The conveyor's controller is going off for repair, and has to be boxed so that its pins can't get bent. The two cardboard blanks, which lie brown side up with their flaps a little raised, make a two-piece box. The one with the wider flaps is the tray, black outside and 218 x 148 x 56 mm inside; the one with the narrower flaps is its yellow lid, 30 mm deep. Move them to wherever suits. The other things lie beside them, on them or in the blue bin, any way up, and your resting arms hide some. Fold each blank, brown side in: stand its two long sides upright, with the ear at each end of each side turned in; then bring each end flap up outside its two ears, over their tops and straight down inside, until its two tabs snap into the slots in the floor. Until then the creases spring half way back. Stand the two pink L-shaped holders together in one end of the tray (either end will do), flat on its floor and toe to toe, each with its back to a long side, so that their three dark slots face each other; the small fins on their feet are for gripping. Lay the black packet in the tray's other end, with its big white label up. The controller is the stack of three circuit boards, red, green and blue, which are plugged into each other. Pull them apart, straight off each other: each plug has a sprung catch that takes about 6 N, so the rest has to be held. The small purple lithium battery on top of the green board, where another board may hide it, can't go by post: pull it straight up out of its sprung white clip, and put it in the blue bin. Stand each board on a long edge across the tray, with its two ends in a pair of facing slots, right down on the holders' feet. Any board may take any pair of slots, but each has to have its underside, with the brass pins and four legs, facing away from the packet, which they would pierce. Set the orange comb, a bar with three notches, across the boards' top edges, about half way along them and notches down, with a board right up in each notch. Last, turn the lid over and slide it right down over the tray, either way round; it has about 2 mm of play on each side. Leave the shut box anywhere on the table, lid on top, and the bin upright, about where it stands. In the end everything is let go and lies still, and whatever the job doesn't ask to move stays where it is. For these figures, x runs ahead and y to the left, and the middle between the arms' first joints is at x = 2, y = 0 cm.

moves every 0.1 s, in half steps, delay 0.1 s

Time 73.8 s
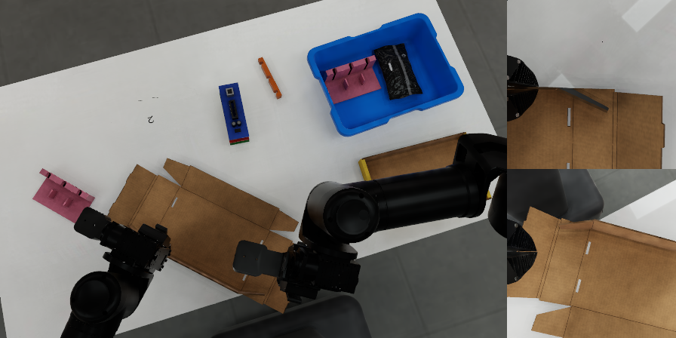C577 R512724249483598496520507598000e592655274 L447744261503600499544500590003e421672180

R465516461488448511500
R453518457485440512500
R456518456485440512500e448490516
R453516450485440514500e450446547
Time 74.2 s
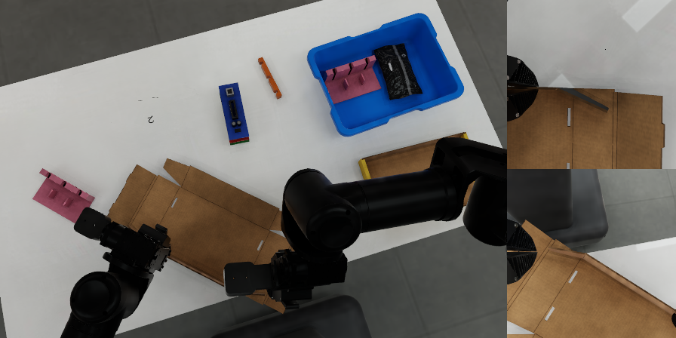C577 R504728241480596479482517597000e583655275 L447744261503600499544500590003e421671180

R456518449487432514500e443420561
R462536449487428513500e437426550
R472552457490430511500e436444533
R501570490495460503500
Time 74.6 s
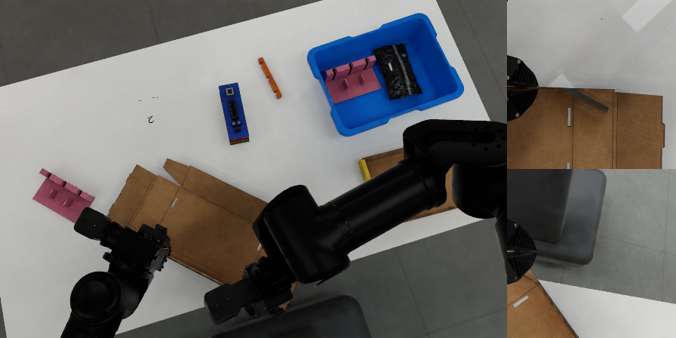C577 R495733231482591462441521578000e575647282 L447744261503600499544500590003e421671180

R517576518501490498500
R521548545
R525518557
R519492570503506499500
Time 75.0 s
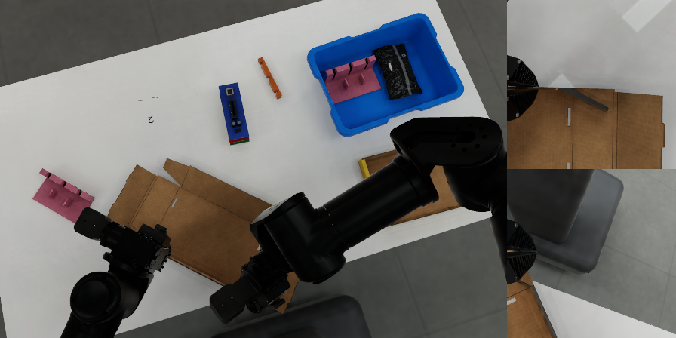C577 R498742236484590460437522574000e574644283 L447744261503600499544500590003e421671180

R516480565504510499500
R517456554503526499514
R523438550501540496507e570496494
R514454560491550490515e558512486
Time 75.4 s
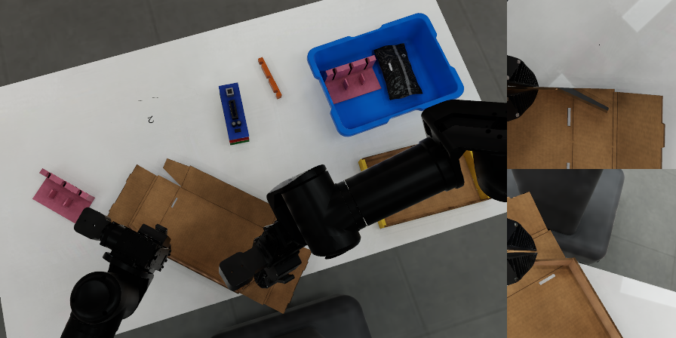C577 R503735250480592466452521585007e583640285 L447744261503600499544500590003e421671180

R503478565479554489510
R502496581477558486521
R505498584476560483516
R506498582476560483523
